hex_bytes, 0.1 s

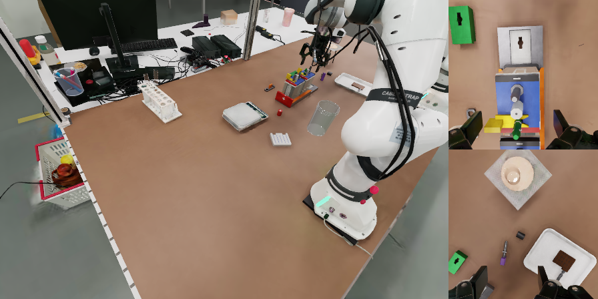R 766 361 1340, 0 100 0, 99 0 -16, 66. L 495 512 1064, 0 100 1, 69 1 -73, 88. Camera 672, 6 75 66, 100 -8 0

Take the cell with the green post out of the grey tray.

80080080080080080040A80A7FA86B800800800002
